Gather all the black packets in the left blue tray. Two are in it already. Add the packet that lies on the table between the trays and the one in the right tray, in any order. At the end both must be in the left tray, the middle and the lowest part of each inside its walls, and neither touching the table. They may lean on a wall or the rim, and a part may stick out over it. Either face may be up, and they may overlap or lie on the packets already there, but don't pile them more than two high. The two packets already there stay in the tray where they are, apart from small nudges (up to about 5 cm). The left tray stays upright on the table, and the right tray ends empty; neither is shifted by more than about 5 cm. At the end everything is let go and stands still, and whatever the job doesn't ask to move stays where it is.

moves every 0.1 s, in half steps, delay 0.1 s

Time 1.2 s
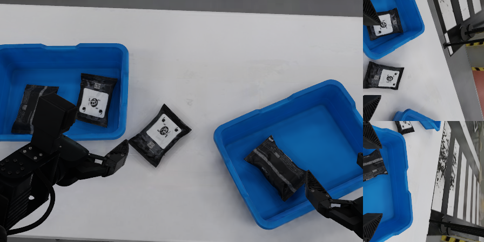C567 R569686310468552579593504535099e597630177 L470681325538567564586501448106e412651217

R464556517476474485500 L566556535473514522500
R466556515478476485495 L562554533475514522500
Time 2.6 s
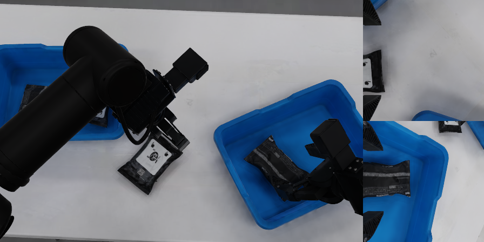C567 R557710315462581545576500565095e609633212 L493711336511597521571507430106e435631276

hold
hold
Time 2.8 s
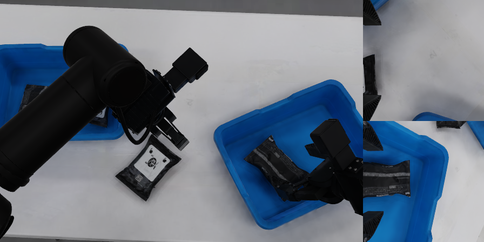C567 R557710315462581545576500565095e609633212 L493712336511597521571507430106e435631276

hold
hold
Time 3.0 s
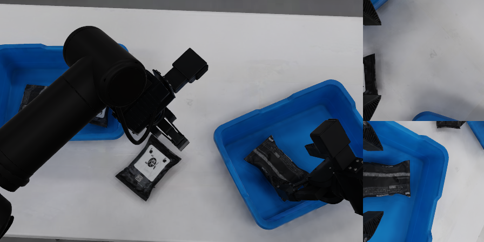C567 R557710315462581545576500565095e609633212 L493712336511597521571507430106e435631276

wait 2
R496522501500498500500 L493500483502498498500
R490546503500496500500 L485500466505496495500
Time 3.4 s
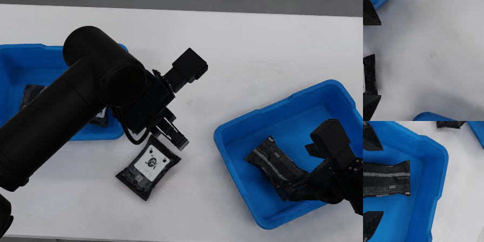C567 R557711316462581545576500565095e609633213 L492711336511597522572507431106e434632276

R486558502 L476506435506494489500
R485556506498498500500 L474506421508494487500e416544422
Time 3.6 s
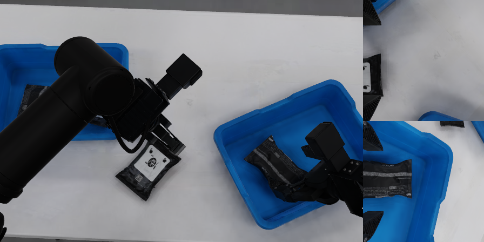C567 R556716316461581545575500566095e607635214 L490711332512596524573508432106e429635271

R487546508 L469510416508492487500e405530419
R489538508 L466508418510492486500
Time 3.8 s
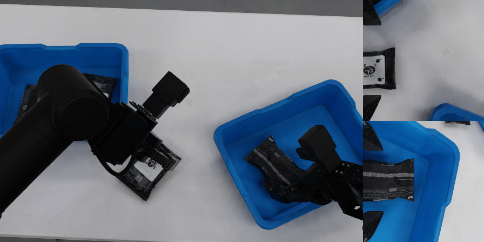C567 R555721317461581544575500567095e605637215 L487712325516595528576506435106e421640263

R495524505500500500460 L480528436506496489500
R496512503500500500460 L492546461505498493500
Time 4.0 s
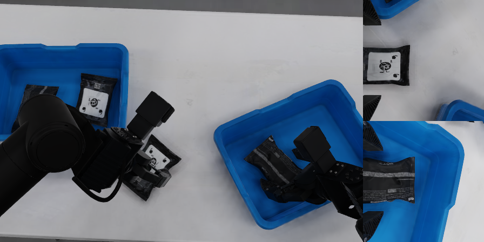C567 R554725318461581544575500567092e604638216 L483713318520593532578505437106e412642255

R498502502500500500460 L506550483
R498500500500500500460 L507550493
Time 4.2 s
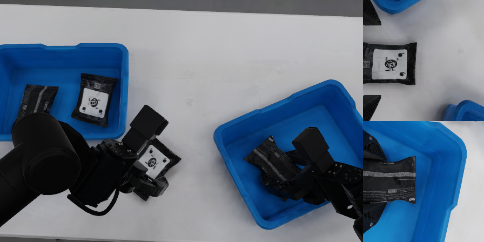C567 R554725318461581544574500567063e603638217 L483718316521592534578505438106e409642251

R502502498500500500460 L507542503
R502504498498500500460 L507532503
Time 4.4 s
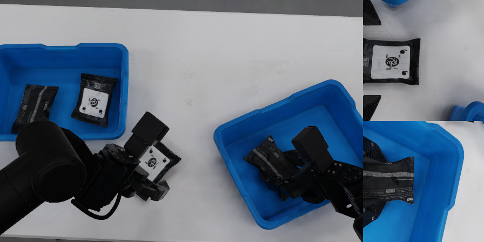C567 R554725318460581544574500567056e603638217 L483723315521592534578505438106e410643251

R502488498498500500460 L504520501498500500460
R504472497500500500460 L504510501498500500460
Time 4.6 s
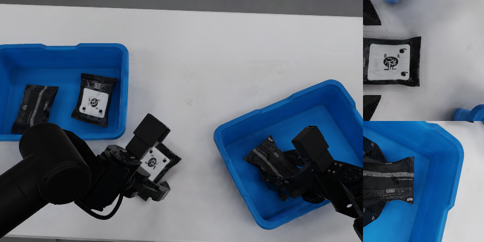C567 R554725318460581544574500567055e603638217 L484726316521592533578504438104e410643251

R500436502 L504502501500500500460
R497408509 L504500499500500500460
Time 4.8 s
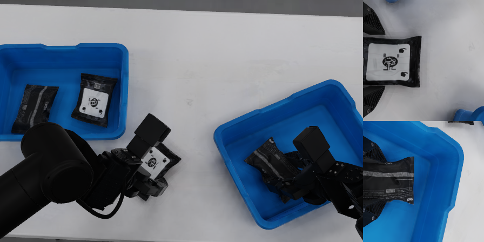C567 R554722317461581543574501567055e605637216 L484726316521592533579504438077e411643251

R475398520 L504500497500500500460
R457404525 L502502498500500500460
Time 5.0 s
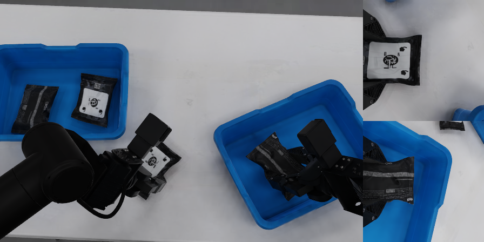C567 R553713317461582543574501567055e606636216 L484726316521592533579504438067e411643251

R446424528 L502486498500502500460
R448446528 L502470498500502500460
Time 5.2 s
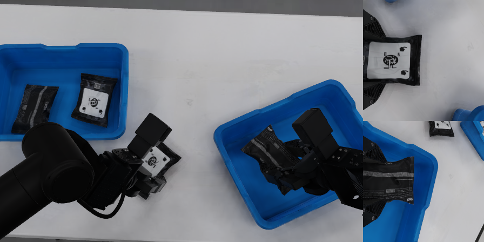C567 R549706318461582543574500567055e606636219 L484726316521592533578504438067e411643251

R464474515 L500434502
R481488507 L497410507
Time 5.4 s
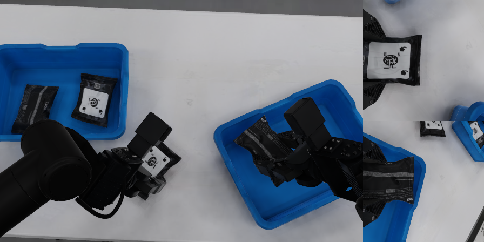C567 R545702321461581544575500567055e604638221 L484722315521592532578504438067e411643252

R496494503 L485404522
R496494503 L472410532e470466533
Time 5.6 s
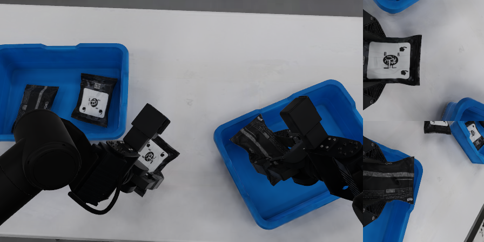C567 R544701321461581544574500567055e603638222 L483713315521592532578504437067e410642253

R496494503 L460432542e457452539
R496494503 L452454548
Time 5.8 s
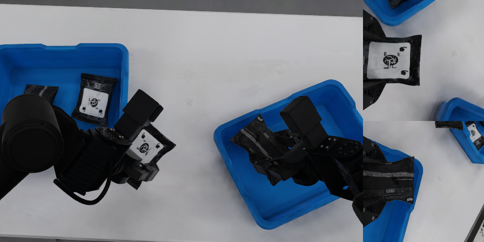C567 R544701321461581544574500567055e603638222 L480705318521592532578504438067e407639255

R496496503 L477478524
R499496504 L493492509
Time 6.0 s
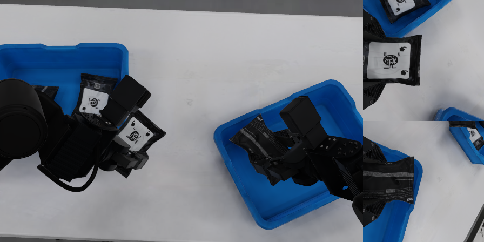C567 R543701321461581544574500567055e603638222 L476702322521592533578504438067e404635258

R498496502
hold
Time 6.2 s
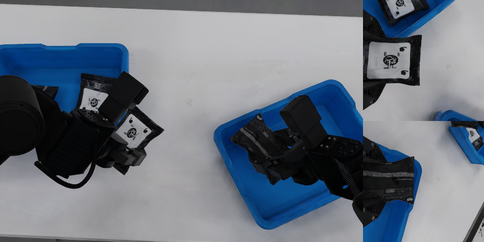C567 R543701321460581544574500567055e603638222 L475701323521592533578505438067e404635258

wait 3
R482502513500508500490 L481500511
R461502524500516500490 L461500522
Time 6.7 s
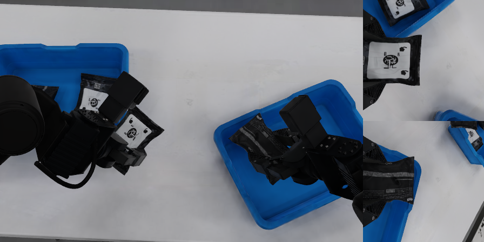C567 R543701322461581544575500566055e602639222 L475701323522592533578504437067e403634258

R427500539500528500490 L422500546
R406504550498536500490 L403500557e441440509
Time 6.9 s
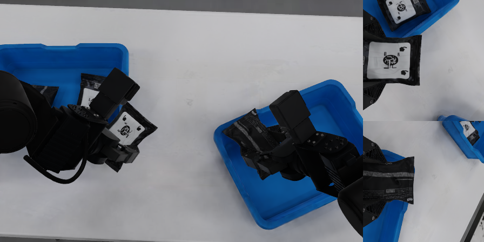C567 R539701325466581548580499559055e594644225 L470702325522592532578504437067e400631259

R385502556499536504490 L388500563e443434509
R389502559500538502490 L388500563500498502490
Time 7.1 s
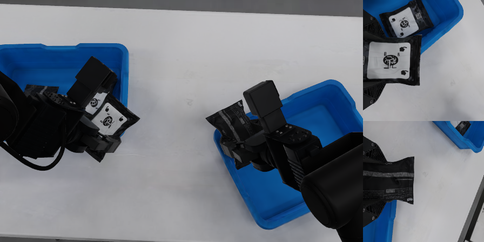C567 R529701331473581552588499548055e578650229 L460702331522592532578503437067e394626259

R387504557500538502490 L388502563
R387508555498538502490e399490554 L388500565
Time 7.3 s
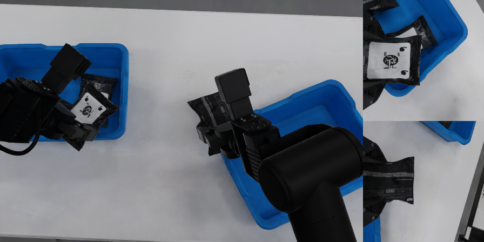C567 R518701337481580556594499534055e561654233 L449702337522592532578503437067e390620260

R402530549498534502490e474478567 L388502563
R425554552498536498490e499472577 L388504561
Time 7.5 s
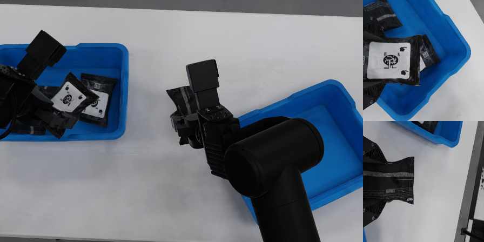C567 R507702343486580559597501523055e552653237 L438702344522592532578503437067e387616260

R446580528496524499490 L401518553500496502490
R477592509497508496490 L410534548
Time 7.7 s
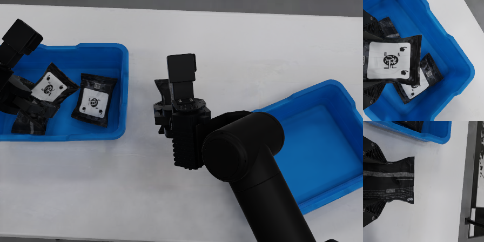C567 R500707348492580559599502511055e551650244 L427703350522592532578503438067e386613261

R494578499 L452546527
R497562496 L479550511
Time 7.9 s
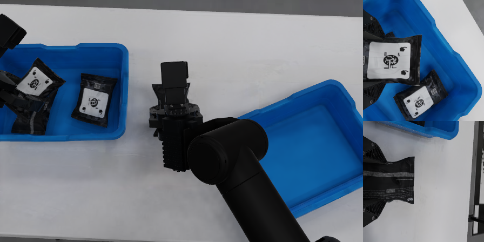C567 R498716348494580559600501508055e550650246 L419707354521592533579504438067e387613262

R498544500e515492520 L500544502
R498536498e518490524 L497540496
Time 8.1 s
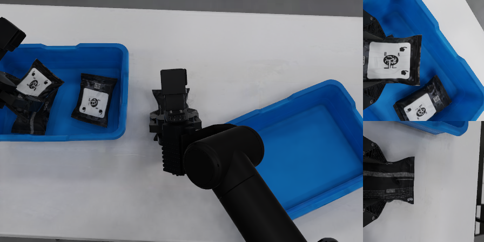C567 R497722348494581559600501508055e551649246 L418712355521592533579504439067e389615263

R507518503 L500522498
R502508498 L500508498
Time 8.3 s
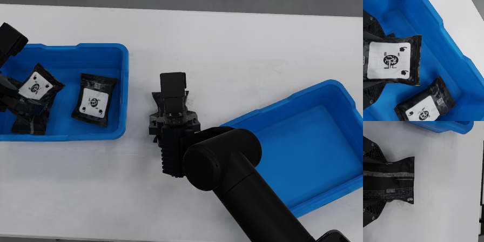C567 R498725348494581559600501508055e552648248 L418715355521592533579504439067e390616263

hold
hold
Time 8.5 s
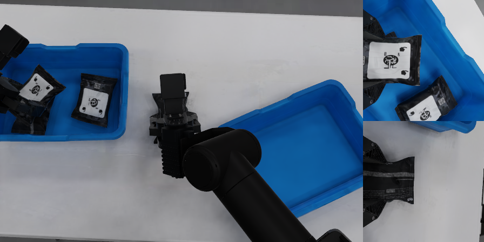C567 R498725348495581559600501508055e552648249 L418716354521592532579504439067e390616263

hold
R500504500500500498529 L500502502500500502525
R500506500500500500529 L500506500500500502525
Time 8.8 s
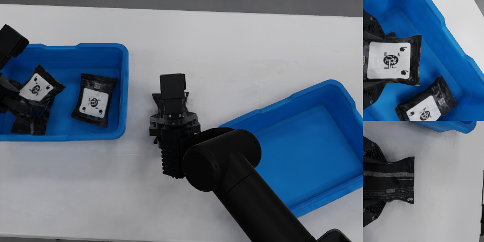C567 R498725348495581559600500508056e552648249 L418716355521592532579504439067e390617264

R498502500500500500526 L502504500500500500522
R502502498500500498510e509496507 L498502500500500500510
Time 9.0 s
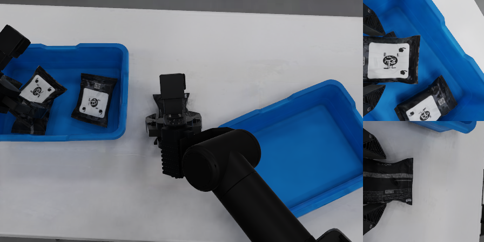C567 R497726348495581559600501508077e552648249 L418716355520592533579504439085e390617264

R501488494e519498505 L497480494
R505470491 L495456491
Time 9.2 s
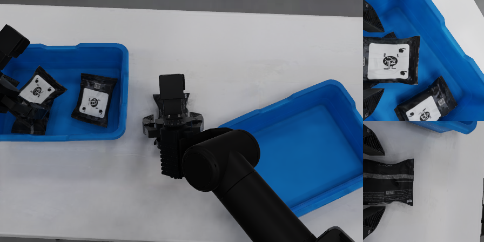C567 R497725348495581559600500508083e553648249 L418716354520592532579504439090e390616263

R501438482 L511426490502496500500
R502418471 L535410489502492500500
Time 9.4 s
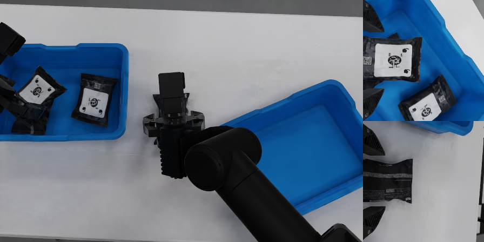C567 R498721346495581559600499509083e555648249 L418711353520593532580504439091e387614262

R512404474e545502489 L581442490504484497500
R520402473504502501500e549500493 L612476491504476497500
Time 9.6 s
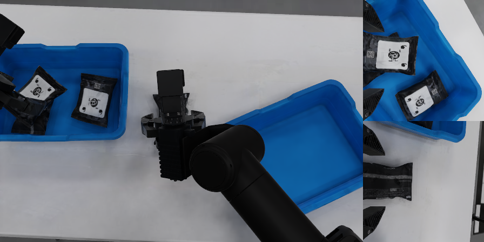C567 R498712343495581558600500508083e559649247 L422702352518592534583505444091e386613261

R557420477510500501500 L635504480499476494500
R579438476512498502500 L629502485501474496500e580586506
